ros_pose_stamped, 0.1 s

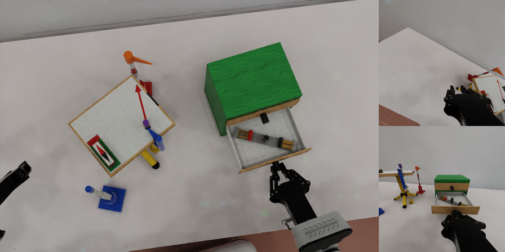R 253 -209 80, 90 7 -42, 8 -100 0, 14. L 341 296 231, 52 -8 -85, 30 -92 27, 27. Camera 171 13 935, 25 -6 -97, -23 -97 0
right_pose: {position: {x: 0.2526, y: -0.2092, z: 0.0802}, orientation: {x: -0.842, y: -0.035, z: -0.538, w: 0.021}}
right_gripper: {position: 0.0139}
left_pose: {position: {x: 0.3414, y: 0.2965, z: 0.2310}, orientation: {x: 0.944, y: 0.184, z: 0.257, w: 0.093}}
left_gripper: {position: 0.0267}

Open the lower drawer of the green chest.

right_pose: {position: {x: 0.2438, y: -0.2091, z: 0.0792}, orientation: {x: -0.843, y: -0.035, z: -0.536, w: 0.022}}
right_gripper: {position: 0.0000}
left_gripper: {position: 0.0266}
